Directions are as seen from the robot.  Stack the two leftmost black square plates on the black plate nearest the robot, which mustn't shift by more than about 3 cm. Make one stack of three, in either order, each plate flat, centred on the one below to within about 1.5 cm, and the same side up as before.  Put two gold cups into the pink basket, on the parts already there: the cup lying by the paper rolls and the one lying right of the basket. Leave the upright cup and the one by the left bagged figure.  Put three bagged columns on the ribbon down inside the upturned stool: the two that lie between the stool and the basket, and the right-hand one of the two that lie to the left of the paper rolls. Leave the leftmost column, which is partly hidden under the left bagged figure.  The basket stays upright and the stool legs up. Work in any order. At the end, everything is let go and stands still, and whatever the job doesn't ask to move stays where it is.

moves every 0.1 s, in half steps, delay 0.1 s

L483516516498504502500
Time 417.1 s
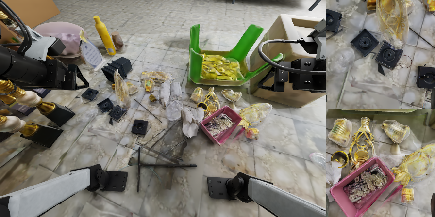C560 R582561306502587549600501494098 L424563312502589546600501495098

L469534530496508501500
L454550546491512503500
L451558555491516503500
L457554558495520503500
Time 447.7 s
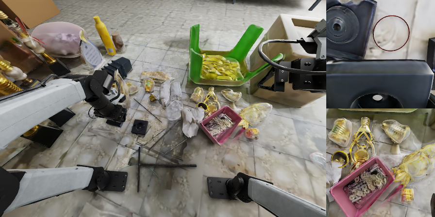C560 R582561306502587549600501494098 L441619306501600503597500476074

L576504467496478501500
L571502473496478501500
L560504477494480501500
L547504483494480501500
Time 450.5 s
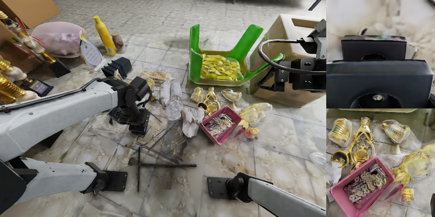C560 R582561306502587549600501494098 L467620300501600500599499488074

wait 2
L499516504500504500500
L497526506
L497534508500506500500
L496536510502506498500
L495532507502506498500
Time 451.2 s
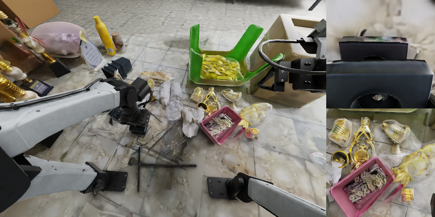C560 R582561306502587549600501494098 L467622300500600499599500488074

L497530506
L497530506
L495532505
L493532505
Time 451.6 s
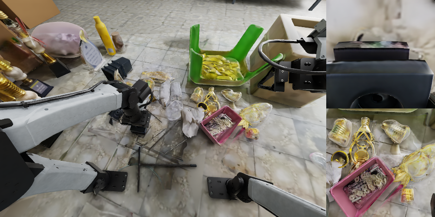C560 R582561306502587549600501494098 L467625301500600499599500486074

L493532505
L493526505
L493520503
L493516505
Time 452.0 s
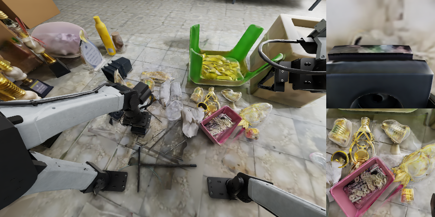C560 R582561306502587549600501494098 L467628301500600499599500485074

L493514503
L493514503
L492514501
L494512501
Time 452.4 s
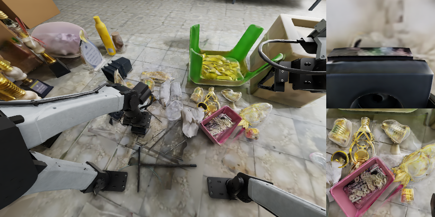C560 R582561306502587549600501494098 L467628301501600500599499485074

L498506502
hold
hold
hold
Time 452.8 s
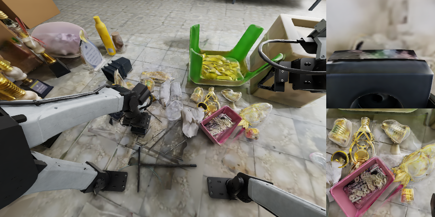C560 R582561306502587549600501494098 L466630301501600500599499485074

hold
hold
L498500498498500502524
L498500498498500502524
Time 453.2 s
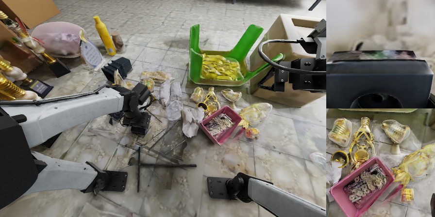C560 R582561306502587549600501494098 L466630301501600500599499485078

L498500498500500502515
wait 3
L500474498
L500450498
L491430507500502498500
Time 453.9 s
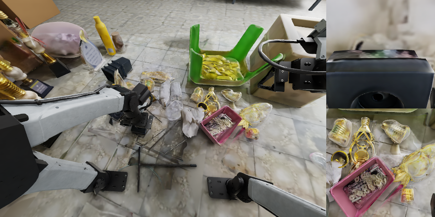C560 R582561306502587549600501494098 L466629301500600499599500485097

L481416515503506496500
L456426525505514497500
L437440531505524497500
L433456530503528496500
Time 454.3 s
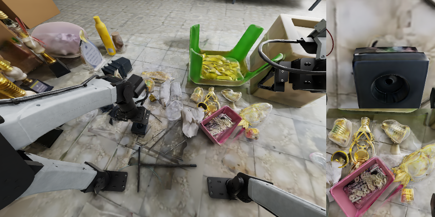C560 R582561306502587549600501494098 L462621305501600500599499483097

L432460534505534497500
L435460538507538495500
L434460544507540495500
L457468532507532495500
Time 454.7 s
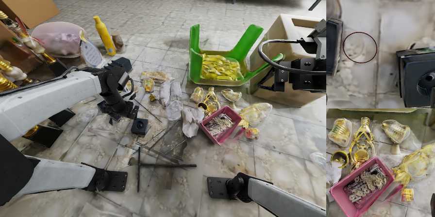C560 R582561306502587549600501494098 L449618310501600500596499473097

L457472532505534495500
L450478533503534496500
L437476543503536494500
L452480535503528496500
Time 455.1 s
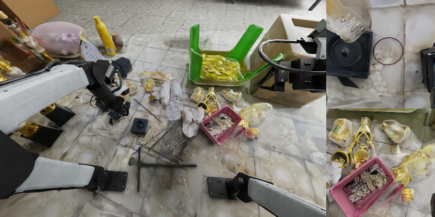C560 R582561306502587549600501494098 L440614316503600503592499461097

L457482532503532496500
L452480533501534494500
L441476543503536494500
L452480533503528494500
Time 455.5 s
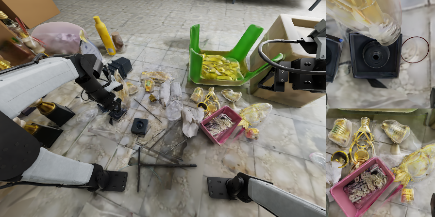C560 R582561306502587549600501494098 L430612322504600504586499450097

L457482530503530494500
L459482528501532494500
L456480534503530494500
L455482529503526494500
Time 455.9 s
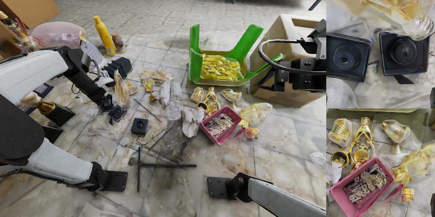C560 R582561306502587549600501494098 L421610328505600505580499440097

L477486517501520496500
L486488514501518494500
L488490512501516494500
L484490514501514494500
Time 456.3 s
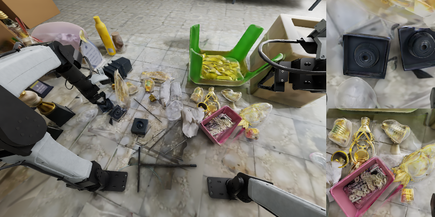C560 R582561306502587549600501494098 L415609331506600506574500433097

L484490512501512496500
L490490511501512496500
L492490511501510494500
L490490511501508494500
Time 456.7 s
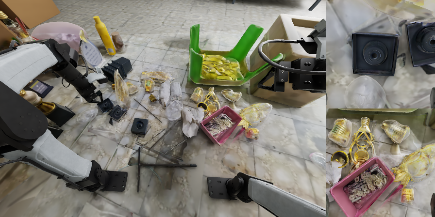C560 R582561306502587549600501494098 L412608333506600506571500430097

L488492510501508494500
L495494507499506494500
L501494504499506496500
L506494503499504496500
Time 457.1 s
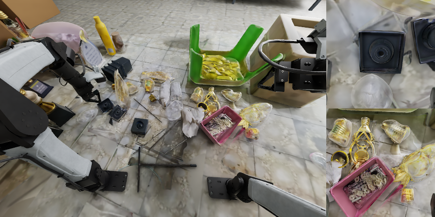C560 R582561306502587549600501494098 L409608334506600506569500428097

L506494503
L506494503
L506494503
L506496503
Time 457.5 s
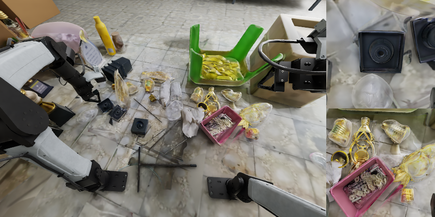C560 R582561306502587549600501494098 L409607334507600506568500427097

L506498501
hold
hold
hold
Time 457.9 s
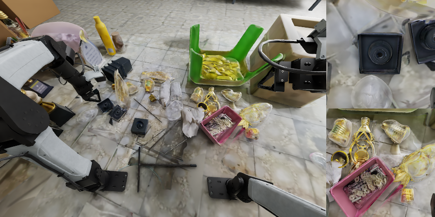C560 R582561306502587549600501494098 L410607334508599506568499427097

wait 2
L500526500
L500550500500504500500
L500576498
L500590502502506500500
L500588512506506501500
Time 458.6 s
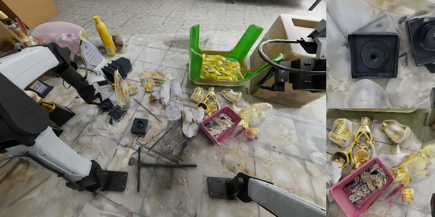C560 R582561306502587549600501494098 L411614332510600503567496426097

L497582518510504502500
L497574522510502504500
L497568520510502504500
L497556520510502504500
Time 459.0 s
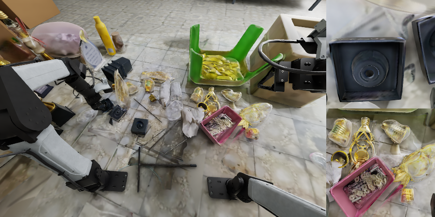C560 R582561306502587549600501494098 L411626332510599502566495425097

L498544514508500503500
L498534512508500503500
L500530510506500501500
L501526506504500501494
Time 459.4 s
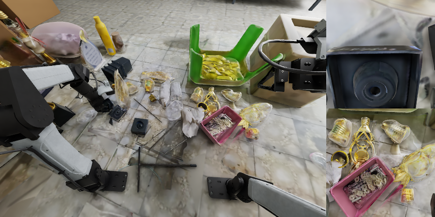C560 R582561306502587549600501494098 L410631334509599504566497425097

L501520504504500501494
L502514502502500500488
L502512500502500500488
L502512500502500500488
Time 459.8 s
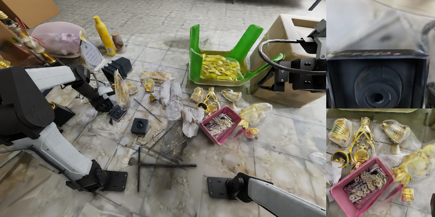C560 R582561306502587549600501494098 L410632334509599505566497425085

L502512500502500500488
L502510500502500502488
L500508500502500502488
L502508498502500500494
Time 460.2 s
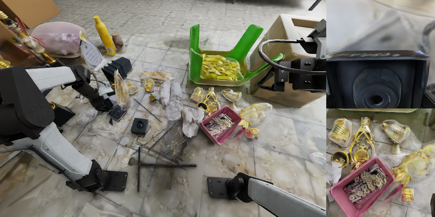C560 R582561306502587549600501494098 L410633334509599505566498425075

L503508496500500500494
L501486496500500500494
L501464496500500500504
L500432498
L498402498
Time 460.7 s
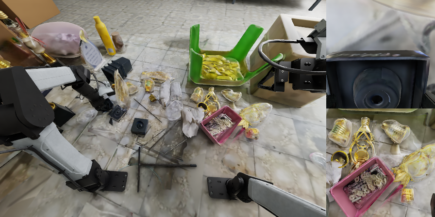C560 R582561306502587549600501494098 L410633334509599505566498425075

L496384499
L497382495
L500406488
L502432484
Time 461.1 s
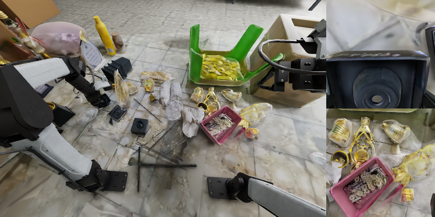C560 R582561306502587549600501494098 L410623336509599506566498425075

L503452482
L500456488
L499456492
L499456494
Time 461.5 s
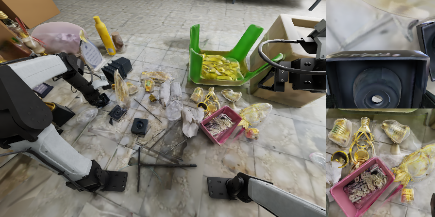C560 R582561306502587549600501494098 L410621334510599503566496425075

L498460498
L498470502
L500486502
hold
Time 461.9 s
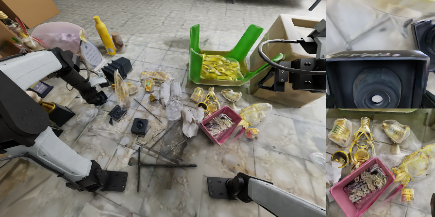C560 R582561306502587549600501494098 L410615334509599506565499424075

L500506500
L500506502
L500504502
L500504502
L500504502
L500504502
L500504502
L500504502
L500504502
L520492489498492500500
L540478476498482502500
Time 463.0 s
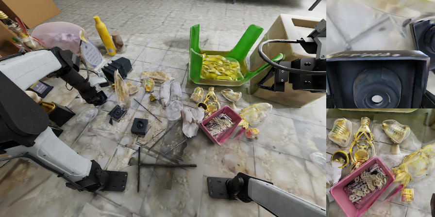C560 R582561306502587549600501494098 L410615334509599506566498425075

L559470461498474502500
L575462447498468502500
L572462442498464502500
L568476440496460501500
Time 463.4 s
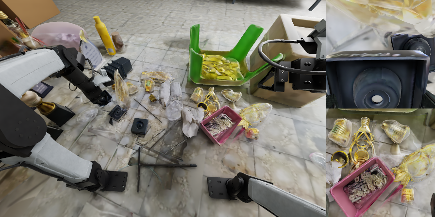C560 R582561306502587549600501494098 L420610331509599508571499430075

L566490437493458503500
L566500437493460503500
L564508441495458505500
L561512445497456506500
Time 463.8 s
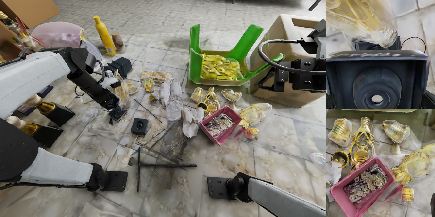C560 R582561306502587549600501494098 L433608322510599508581497441075

L558516450499456506500
L559518457503456507500
L559520461505456507500
L558520465507456507500
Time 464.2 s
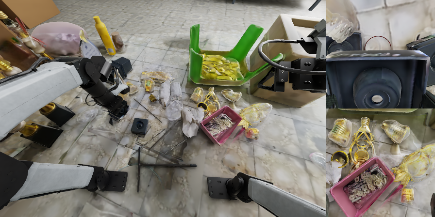C560 R582561306502587549600501494098 L446610312509600505588495454075

L558520468507454507500
L551520472509456505500
L542518476509460505500
L531514483509464505500
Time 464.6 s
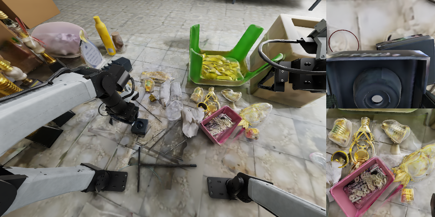C560 R582561306502587549600501494098 L457613305507600505594495467075

L517508497509470505500
L510508498509474505500
L509510497509478505500
L509510493509482505500
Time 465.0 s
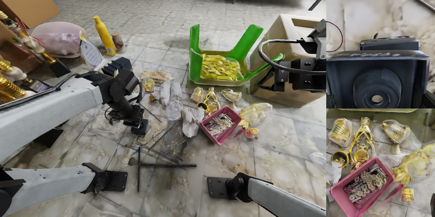C560 R582561306502587549600501494098 L462614302506600506597495477075

L507508495509484505500
L504506499509484505500
L504506501509486505500
L504508499509486505500
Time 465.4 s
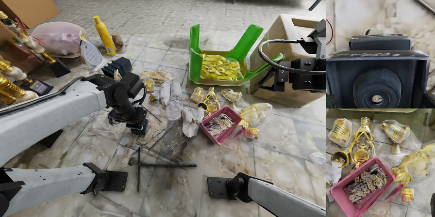C560 R582561306502587549600501494098 L465615300505600506598496482075

L502508498509488507500
L498508502509490507500
L493506505509492505500
L491506507507494505500
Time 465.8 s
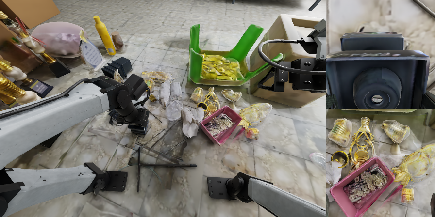C560 R582561306502587549600501494098 L467615299505600506599496485075

L489506506507494505500
L489504506507494505500
L489504506507496505500
L491502507507496505500
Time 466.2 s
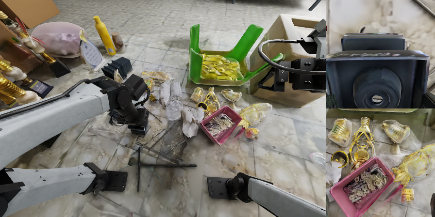C560 R582561306502587549600501494098 L467616299504600507599497487075

L495500505506498503500
L497500504
hold
hold
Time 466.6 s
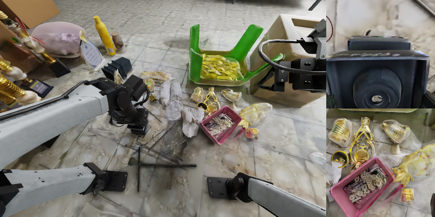C560 R582561306502587549600501494098 L466616300502600510599499488075

hold
hold
L502512500500504500500
L502522500
L502528502500506500500
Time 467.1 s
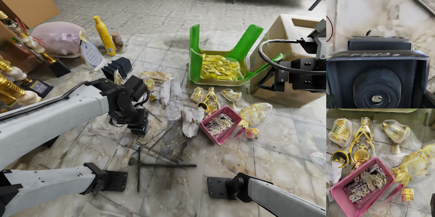C560 R582561306502587549600501494098 L466617300502599510599499488075

L503526505500508500500
L505518507500508500500
L505520505500506500500
L504524503
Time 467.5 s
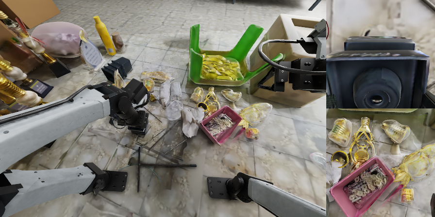C560 R582561306502587549600501494098 L466619300503599510599499487075

L502528500498506502500
L502528502496506501500
L502524502496506501500
L502520502496504501500
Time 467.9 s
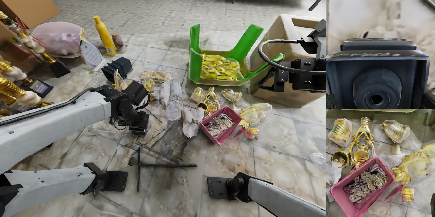C560 R582561306502587549600501494098 L466621300503599511599498486075

L500518500495504503500
L500518500495504503500
L500516500493504503500
L500516498493504503500
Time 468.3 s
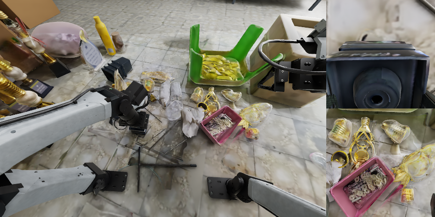C560 R582561306502587549600501494098 L466622300503599512599498486075

L498512498495504503500
L500506500
hold
hold
